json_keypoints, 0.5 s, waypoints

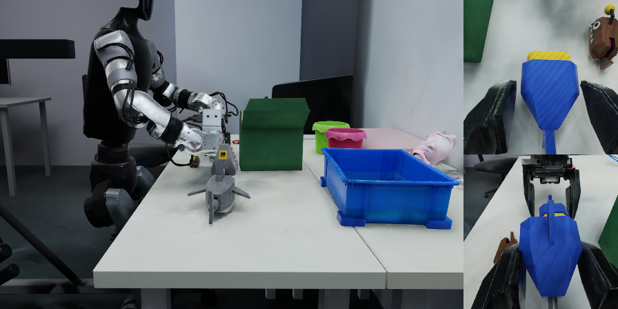R 226 -37 67, -8 97 -22, 100 8 -2, 41. L 232 67 33, 6 -76 -65, -99 -10 3, 55. Camera 307 -1138 272, -2 98 -20, 100 2 0
{"right": {"points": [235.5, -154.1, 93.5, 195.6, -39.8, 68.0, 256.1, -35.0, 67.0]}, "left": {"points": [225.1, 158.2, 110.3, 194.9, 63.2, 33.8, 269.2, 70.8, 31.4]}}

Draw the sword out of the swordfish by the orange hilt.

{"right": {"points": [236.4, -159.5, 92.6, 203.8, -43.9, 68.9, 251.9, -40.5, 68.2]}, "left": {"points": [225.4, 136.1, 155.5, 210.7, 42.1, 79.6, 251.4, 45.5, 78.5]}}
